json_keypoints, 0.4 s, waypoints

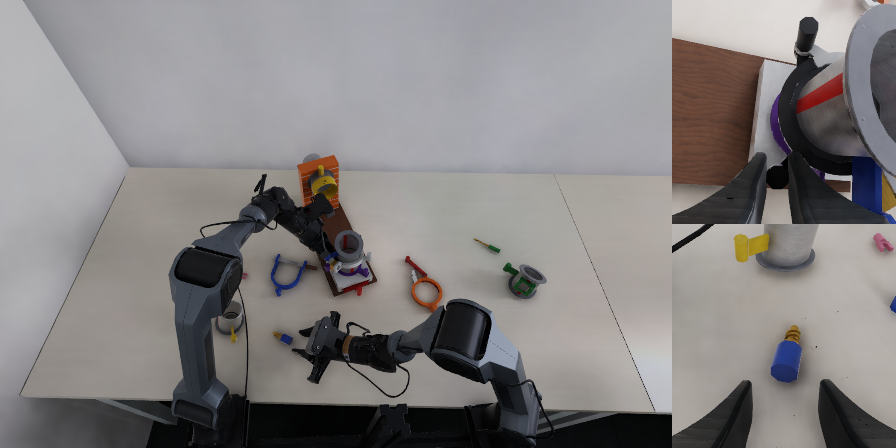R 159 134 29, 24 83 -50, 96 -28 -1, 38. L 390 79 95, 3 -53 -85, -86 -45 25, 12. Camera -117 41 929, 57 2 -82, 3 -100 0
{"right": {"points": [130.8, 33.9, 89.7, 131.5, 141.8, 29.5, 187.5, 125.2, 28.7]}, "left": {"points": [386.5, 141.8, 197.3, 376.2, 71.7, 99.2, 403.5, 85.8, 91.4]}}

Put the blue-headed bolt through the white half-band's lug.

{"right": {"points": [139.5, 60.8, 75.3, 142.2, 169.6, 18.1, 193.2, 154.5, 16.4]}, "left": {"points": [386.4, 142.0, 197.1, 381.2, 74.5, 97.5, 398.4, 83.4, 92.6]}}
